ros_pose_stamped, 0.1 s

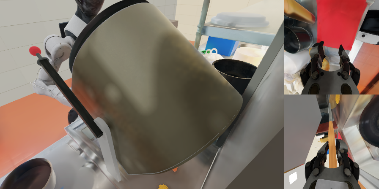R 416 -162 249, 79 56 -27, -30 -4 -95, 22. L 310 327 379, 28 -37 -88, -95 -24 -20, 45. Camera 919 -544 846, -52 60 -60, 76 65 0
right_pose: {position: {x: 0.4160, y: -0.1616, z: 0.2494}, orientation: {x: -0.680, y: 0.416, z: -0.238, w: 0.555}}
right_gripper: {position: 0.0225}
left_pose: {position: {x: 0.3100, y: 0.3272, z: 0.3785}, orientation: {x: 0.752, y: -0.614, z: 0.233, w: 0.056}}
left_gripper: {position: 0.0450}

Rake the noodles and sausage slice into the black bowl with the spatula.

right_pose: {position: {x: 0.3810, y: -0.1767, z: 0.2496}, orientation: {x: -0.682, y: 0.416, z: -0.238, w: 0.553}}
right_gripper: {position: 0.0000}
left_pose: {position: {x: 0.3099, y: 0.3273, z: 0.3783}, orientation: {x: 0.752, y: -0.614, z: 0.233, w: 0.056}}
left_gripper: {position: 0.0459}
